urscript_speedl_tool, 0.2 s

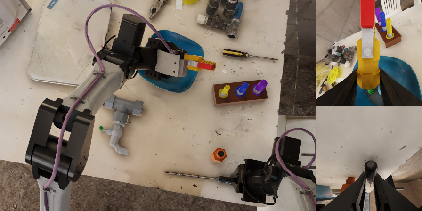R 205 974 34, -40 91 6, -14 0 -99, 16. L 59 896 345, 82 54 17, -12 45 -89, 40. Camera 990, 0 97 24, 100 0 0

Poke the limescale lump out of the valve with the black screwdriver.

speedl(in_tool([-0.050, 0.005, -0.107, -0.03, 0.00, 0.01]), a=5) # right
rq_move(255) # right
speedl(in_tool([0.000, 0.000, 0.000, 0.00, 0.00, 0.00]), a=5) # left
rq_move(255) # left
